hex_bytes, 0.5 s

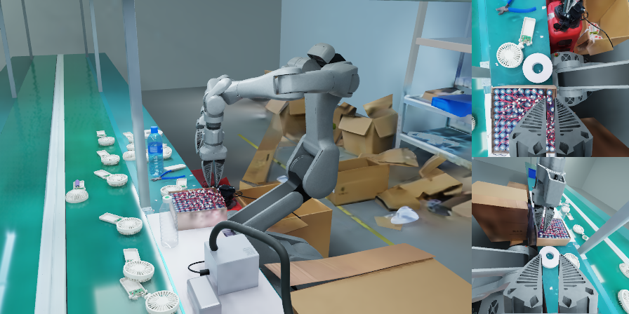R -136 638 1817, -10 66 -74, -97 -25 -9, 43. L -92 709 1638, -3 100 9, 97 1 26, 19. Camera 815, 0 34 94, 100 0 0

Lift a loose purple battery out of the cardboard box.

801805800800800800A058447F9836800800800D86
